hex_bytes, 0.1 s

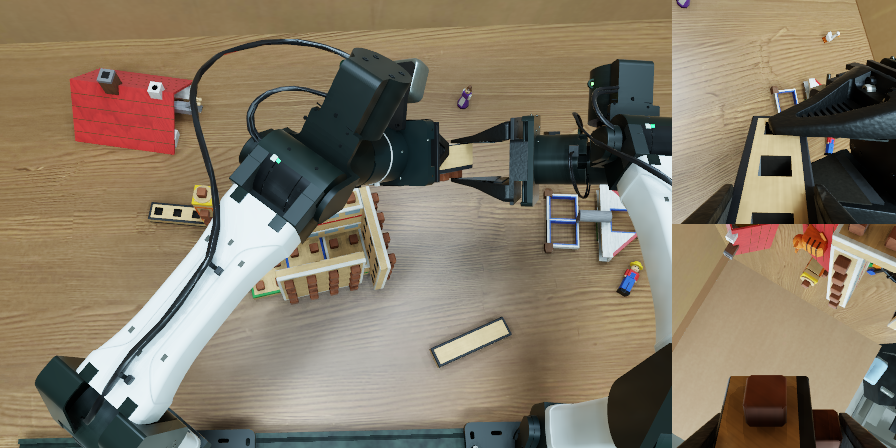R 156 628 309, -90 40 18, 5 50 -86, 45. L 111 586 302, 66 65 39, 75 -59 -29, 31. Camera 906, 0 94 34, 100 0 0

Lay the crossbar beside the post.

8058048037F780480D48D800800800800800800FFF
